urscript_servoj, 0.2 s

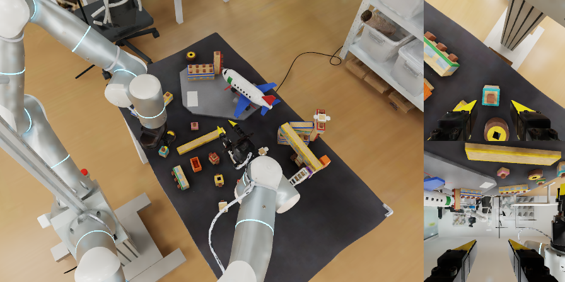R joints -16 -44 26 93 38 41 68, 604 -74 196, 0 100 0, -100 0 0, 45. L joints -40 -43 25 116 35 42 97, 388 61 76, 1 0 -100, -56 83 -1, 45. Camera 181 -611 1260, 28 41 -87, 83 -56 0
servoj([-0.2776, -0.7601, 0.4575, 1.6269, 0.6704, 0.7106, 1.1936]) # right
rq_move(120) # right
servoj([-0.7032, -0.7425, 0.4361, 2.0284, 0.6192, 0.7386, 1.6946]) # left
rq_move(119) # left

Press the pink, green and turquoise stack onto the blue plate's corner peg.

rq_move(116) # right
servoj([-0.6812, -0.7768, 0.4132, 2.0155, 0.6323, 0.7464, 1.7336]) # left
rq_move(115) # left
